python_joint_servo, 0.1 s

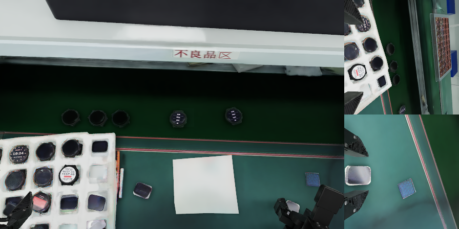R joints 37 -9 -26 -141 -62 68 -43, 251 -357 32, 46 -19 -87, -38 -92 0, 62. L joints 55 8 45 -159 24 49 -34, 266 331 198, 78 -22 -59, -25 -97 3, 108. Camera 167 -27 878, 38 1 -93, 4 -100 0
right.servo_j([0.654, -0.159, -0.447, -2.469, -1.085, 1.190, -0.747])
right.gripper.move(0.062)
left.servo_j([0.954, 0.131, 0.785, -2.781, 0.414, 0.852, -0.597])
left.gripper.move(0.108)

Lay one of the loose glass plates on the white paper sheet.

right.servo_j([0.657, -0.162, -0.440, -2.464, -1.075, 1.179, -0.739])
right.gripper.move(0.061)
